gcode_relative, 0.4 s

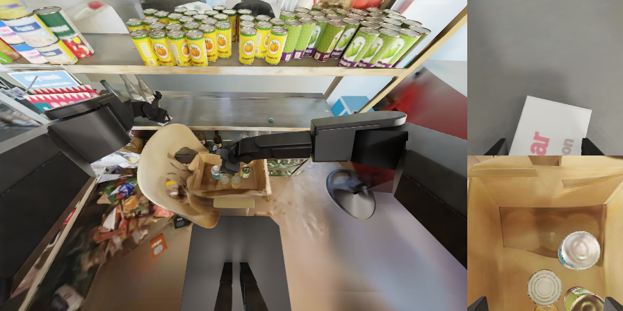R 462 74 -276, 5 57 -82, 100 -8 0, 66. L 745 401 -289, 49 -14 -86, -27 -96 0, 41. Base. Camera 217 25 239, 49 0 -87, 1 -100 1

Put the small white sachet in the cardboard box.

T1 G91 G1 X5.1 Y-3.2 Z-1.7 A-0.2 B-0.3 C-0.7 S66.4
T2 G91 G1 X-5.0 Y11.3 Z19.7 A1.2 B1.3 C1.6 S35.5
M100 (base) 0.0 -0.1 -0.2
